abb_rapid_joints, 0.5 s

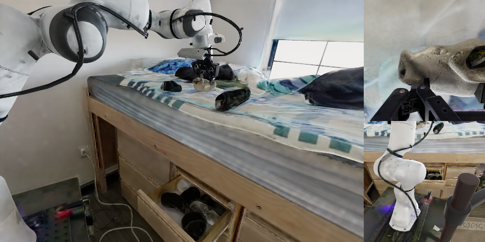R joints 3 33 12 -60 -7 111 0, 784 141 21, 30 5 -95, -21 98 -1, 54. Camera 202 -506 177, 53 75 -39, 83 -55 6
MoveAbsJ [2.5,33.4,12.0,-60.2,-7.4,111.5,-0.1], vmax, fine, tool0;
g_MoveTo 53.9;

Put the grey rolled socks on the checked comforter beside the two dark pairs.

MoveAbsJ [2.4,32.8,11.8,-62.8,-7.3,113.4,-0.1], vmax, fine, tool0;
g_MoveTo 14.0;
